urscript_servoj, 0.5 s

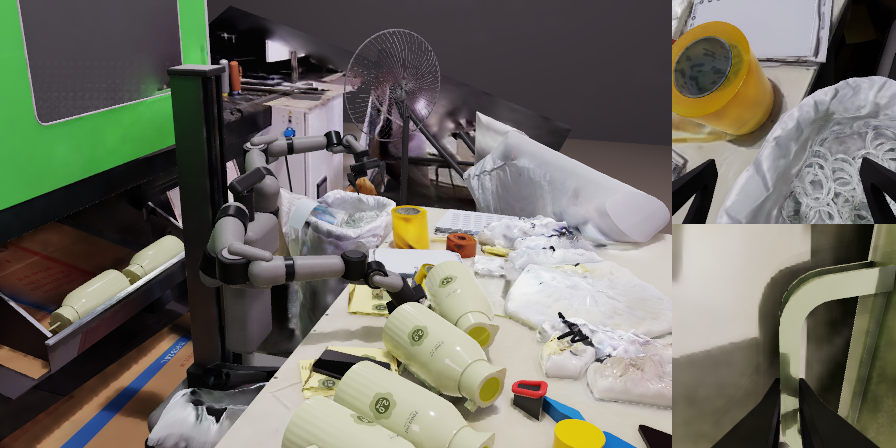R joints -69 60 -55 -102 -6 9 -57, 606 -193 20, 49 19 -85, 79 31 52, 11. L joints -83 120 -66 -97 54 -14 -88, 301 440 172, 43 -55 -71, -89 -37 -25, 90. Torso joints 160. Base. Camera 844 -1658 830, -29 89 -34, 95 30 0
servoj([-1.2112, 1.0415, -0.9575, -1.7738, -0.1126, 0.1596, -0.9906]) # right
rq_move(223) # right
servoj([-1.4572, 2.0919, -1.1459, -1.6944, 0.9401, -0.2434, -1.5297]) # left
rq_move(1) # left
set_torso([0.160])
set_base([0.000, 0.000, 0.0000])

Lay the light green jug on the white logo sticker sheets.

servoj([-1.2575, 1.0415, -0.9279, -1.7588, -0.0734, 0.1568, -1.0875]) # right
rq_move(255) # right
rq_move(2) # left
